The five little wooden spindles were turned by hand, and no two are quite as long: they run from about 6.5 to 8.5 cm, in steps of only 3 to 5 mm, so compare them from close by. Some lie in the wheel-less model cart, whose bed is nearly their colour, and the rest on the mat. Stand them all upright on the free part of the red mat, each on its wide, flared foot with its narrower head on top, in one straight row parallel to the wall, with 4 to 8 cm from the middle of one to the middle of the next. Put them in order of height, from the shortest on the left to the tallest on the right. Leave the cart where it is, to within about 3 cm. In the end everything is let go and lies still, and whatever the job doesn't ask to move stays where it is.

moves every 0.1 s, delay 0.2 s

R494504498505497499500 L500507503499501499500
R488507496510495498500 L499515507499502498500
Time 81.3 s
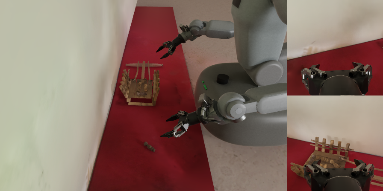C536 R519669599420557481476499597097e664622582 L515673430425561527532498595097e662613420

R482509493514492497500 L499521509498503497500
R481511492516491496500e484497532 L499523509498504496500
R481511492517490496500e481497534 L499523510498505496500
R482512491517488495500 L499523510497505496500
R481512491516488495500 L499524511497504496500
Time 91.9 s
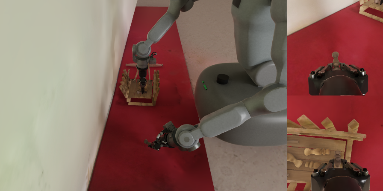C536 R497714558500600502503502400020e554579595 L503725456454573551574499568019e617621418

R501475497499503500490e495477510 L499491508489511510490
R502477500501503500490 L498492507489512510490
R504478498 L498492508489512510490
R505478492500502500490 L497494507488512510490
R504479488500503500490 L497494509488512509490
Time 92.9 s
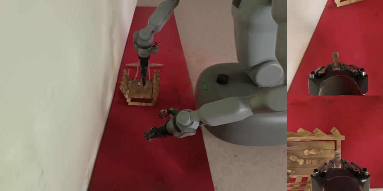C536 R500695548500600501491501400020e551566599 L499719462447575539585548522019e619618411

R510508475500503499490 L496497507487512509490
R508509476500503500490 L498498506487512508490
R508510476500503500490 L497498505487511508490
R507511477 L497498505487511507490
R507511477500502500490 L498499506487512507490
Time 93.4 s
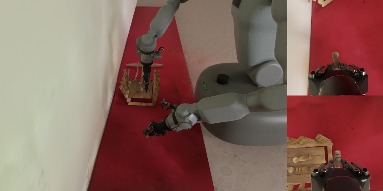C536 R504699537500600501485501401020e550570593 L497718465443575532577563491019e616616409

R507512478500504500490 L496498505487512508490
R508513478500503499490e503519487 L498500504486512507490
R507514479500503499490e505521486 L498500504486512506490
R506515479499503500490 L497499504486511506490
R505515481500503500490 L498500503486511506490
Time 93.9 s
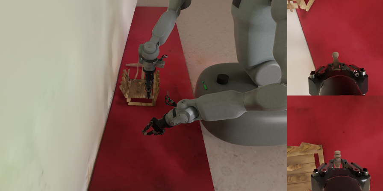C536 R507705526501600501480502402020e550577585 L495717467439575526563566459019e612614408

R506517482500503500490 L499501504486512506490
R506519483500503500490 L498501503486512506490
R505520485500503500490 L497501503486511505490
R504518487500503500490e509521486 L498502502485511505490
R503517489500503500490e510520488 L498503502485511505490
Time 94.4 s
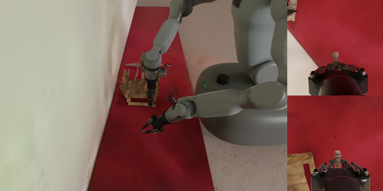C536 R510714518500600501474501403020e552585577 L493717469435574520544557431019e607613408

R504514491499504499490 L499504502485511504490
R501511493499504500490 L497503502485511504490
R501511494500504500490 L497503503485511505490
R503512494500503499490 L498504502485511504490
R503511494500503500490 L500505501485511503490
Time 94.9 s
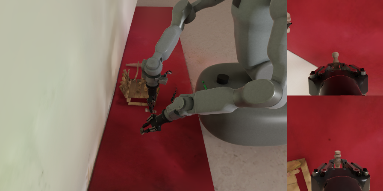C536 R511721514500600501468501405020e555592571 L491717470431572514522538410019e602612408

R502511495500504500490e508513491 L498504500484511504490
R502511496500503500490e509513491 L499504500484511503490
R502510496499503499490 L500504501486510502490
R501506497 L499502500491506502490
R501504499 L500503499491506502490
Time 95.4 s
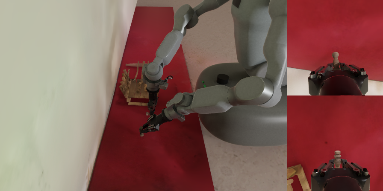C536 R511727512501600501463501407020e558596567 L490719471429570508501512401019e596611410

R502505498 L500503499488508502490
R502506498 L499503499492505501490
R502506499 L499504501497502500490
R501505500 L498505499
R501505500 L497506499
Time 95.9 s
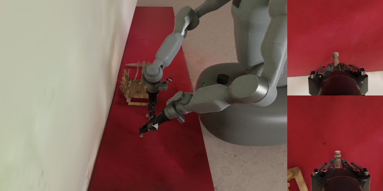C536 R511729511501600500462501407020e559598565 L489720471428569505491499400019e593611411

R501503500e505506498 L498504499
R502502500e505506500 L500502499
R503501498
hold
R501501502
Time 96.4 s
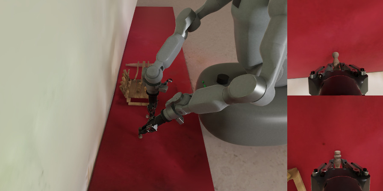C536 R511730511501600500463501407020e560600564 L489721471428569505491498400019e593611413

R501501502
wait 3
L500501500
L500503500
L500504500
L501505500
